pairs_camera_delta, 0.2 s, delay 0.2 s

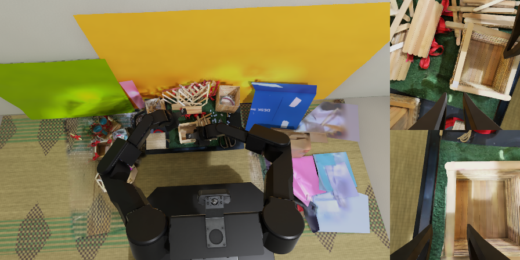R 0 52 1238, -49 26 83, -15 -96 21, 40. L -97 -42 1200, 38 8 92, 38 89 -23, 19. Camera 1240, 0 -35 -94

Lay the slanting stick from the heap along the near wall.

R: position x=+6 y=-13 z=-41 rotation rx=-1.6 ry=+2.3 rz=+4.7 grip=+1 | L: position x=-21 y=+6 z=-12 rotation rx=-1.5 ry=-1.6 rz=-9.0 grip=+1
